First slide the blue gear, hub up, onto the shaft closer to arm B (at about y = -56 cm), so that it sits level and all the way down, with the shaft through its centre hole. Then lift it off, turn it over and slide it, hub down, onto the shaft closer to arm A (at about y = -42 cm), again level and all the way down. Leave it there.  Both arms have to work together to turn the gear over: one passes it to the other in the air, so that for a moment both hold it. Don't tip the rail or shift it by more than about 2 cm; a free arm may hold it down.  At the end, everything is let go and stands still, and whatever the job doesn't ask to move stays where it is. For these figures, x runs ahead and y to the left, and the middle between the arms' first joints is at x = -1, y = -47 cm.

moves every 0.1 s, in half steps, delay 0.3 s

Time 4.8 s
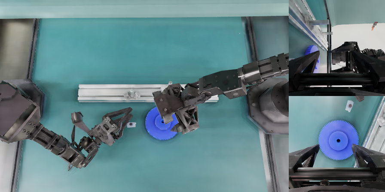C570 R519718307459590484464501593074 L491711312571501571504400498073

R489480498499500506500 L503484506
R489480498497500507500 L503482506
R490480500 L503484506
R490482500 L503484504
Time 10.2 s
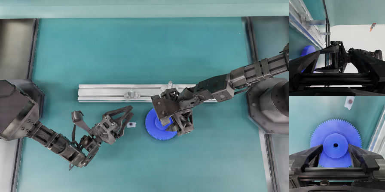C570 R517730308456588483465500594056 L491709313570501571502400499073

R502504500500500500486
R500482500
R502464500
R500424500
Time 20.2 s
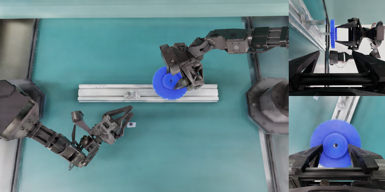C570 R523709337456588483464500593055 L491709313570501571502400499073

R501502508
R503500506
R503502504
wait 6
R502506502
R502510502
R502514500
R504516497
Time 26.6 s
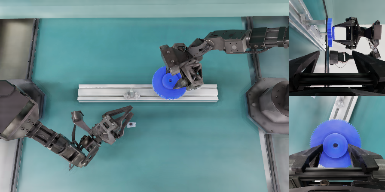C570 R523712339456588483464500593055 L491709313570501571502400499073

R504522499
R504520499
R504520497
R502520500
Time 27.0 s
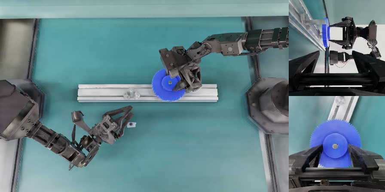C570 R523717339456588483464500593055 L491709313570501571502400499073

R502518500
R504514497498500498514
R504508499498500498512
R504506499500500498508
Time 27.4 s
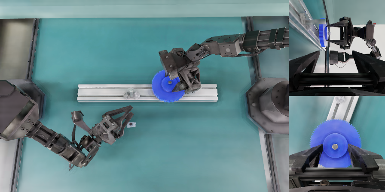C570 R523720339456588483464500593055 L491709313570501571502400499073

R506506499
R506506497
R505506495
R505506495
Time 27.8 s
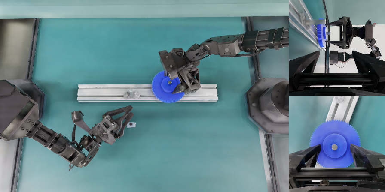C570 R522720339455588483464500593066 L491709313570501571502400499073

R506506497
R506506497
R506506497
R506506497
R505506495
R506506497
R504504497
R504504497
R504504497
R506504497
R504504497
R504504497
R504504497
R504504497
R504504497
R502502498
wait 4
R502500498500500500475
R502500500500500500475
R502502500500500500485
R502502500500500500486
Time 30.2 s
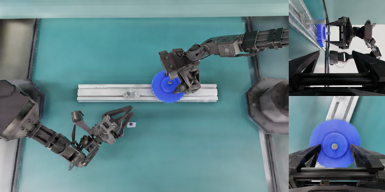C570 R523721339456588483464500593066 L491709313570501571502400499073

R502502498500500498486
R502502500500500500486
R500496500 L500492500
R498490500 L500486500
R494482501 L500474500
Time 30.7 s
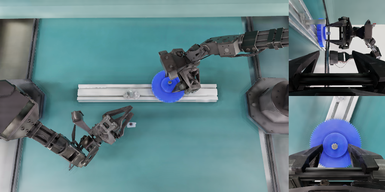C570 R523721339456588483464500593055 L491709313570501571502400499073

R492474501 L498468500
R490466502 L498466502
R488454500 L499466504
R488446502501498506490 L501470508
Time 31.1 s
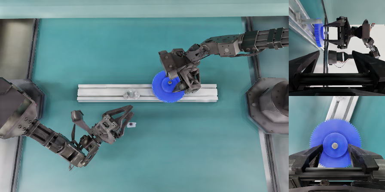C570 R523721339457589483465501594055 L492706312570500571501400499073

R488442502501498506490 L502474510
R486442503503500507490 L506478511
R486442503503500507490 L506480513
R486434503503500507490 L511482514
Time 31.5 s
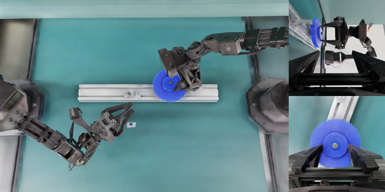C570 R524717339459590482464503593055 L492700313570500571501400500073

R488426502503498507490 L511486514
R488410500503498507490 L513488516
R487400498503498507490 L513490516
R477404494503498507490 L518492519
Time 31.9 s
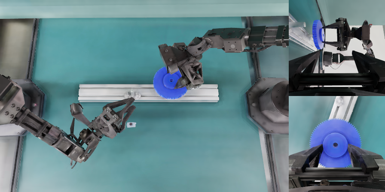C570 R524712339460590482465503594055 L493697315570501571501400500073

R467414486503498507490 L520492521
R449432477501496508490 L520494523
R438448475502496510490 L522494520
R452466481501496508490 L518494511
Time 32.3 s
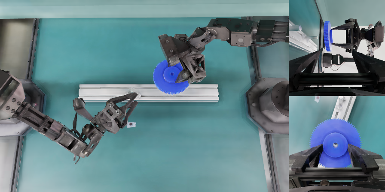C570 R523699339460590483466503594055 L496695319570501571502400499073

R456478482501498506490 L516496511
R456482484 L518496509
R456482484 L518496509
R463482485503498506490 L514498508
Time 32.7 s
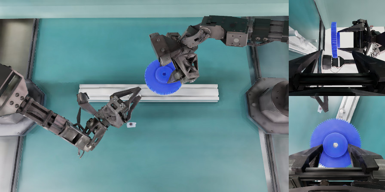C570 R516693336458589483465502594055 L498695323570501571502400500073

R473482489501498506490 L514500508
R480480493501498506490 L516500509
R485480495501498506490 L518500509
R487482494501498506490 L516502509
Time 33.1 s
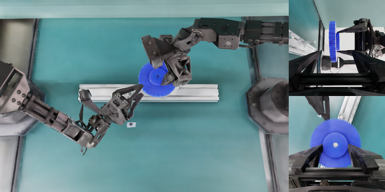C570 R511693334459590483465502594055 L500694325570501571502400500073

R487482496501498506490 L516504507
R487482494501498506490 L516504509
R487482494501498506490 L513504504
R487480494501498506490 L510504498
